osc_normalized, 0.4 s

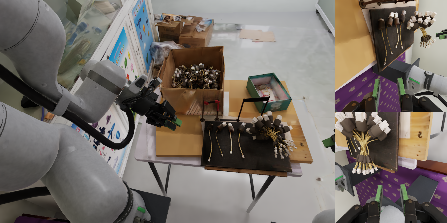R 292 -319 137, -14 62 -77, 9 -77 -63, 29. L 289 156 138, -6 -78 -62, 2 -63 78, 29. Camera -102 2 710, 59 26 -76, 25 -96 -13

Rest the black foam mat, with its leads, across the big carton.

[-0.086, 0.107, -0.228, 0.284, 0.030, -0.059, 0.31, -0.171, -0.148, -0.230, -0.168, 0.002, 0.054, 0.32]
